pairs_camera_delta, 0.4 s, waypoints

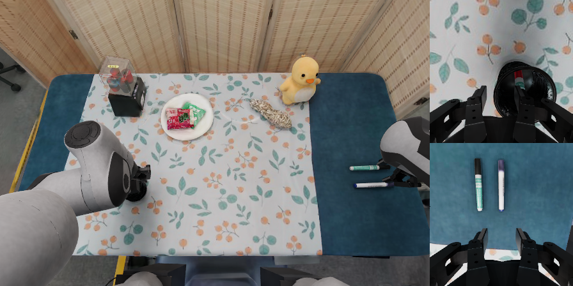R 485 78 694, 1 40 92, 3 92 -40, 40. L -248 121 772, 2 43 90, -98 20 -7, 40. Camera 861, -1 -40 -92

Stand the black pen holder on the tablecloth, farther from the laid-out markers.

R: grip=+1 | L: position x=-1 y=-38 z=-90 rotation rx=+1.8 ry=-0.5 rz=+0.0 grip=+1
